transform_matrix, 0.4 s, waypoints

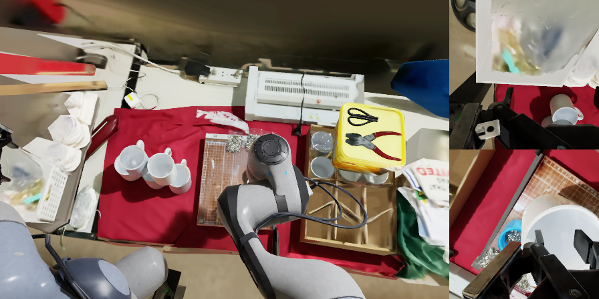R 350 -27 243, 5 -3 -100, -69 72 -5, 41. L 219 622 350, 0 0 -100, 97 25 0, 88. Camera 70 6 1212, 35 9 -93, 25 -97 0
right matrix: -0.723 -0.689 0.050 0.350 -0.690 0.723 -0.026 -0.027 -0.018 -0.053 -0.998 0.243; gripper: 0.041
left matrix: -0.248 0.969 -0.002 0.219 0.969 0.248 -0.002 0.622 -0.002 -0.002 -1.000 0.350; gripper: 0.088

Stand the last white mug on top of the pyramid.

right matrix: -0.775 -0.632 0.005 0.352 -0.632 0.775 0.000 0.054 -0.004 -0.004 -1.000 0.257; gripper: 0.064
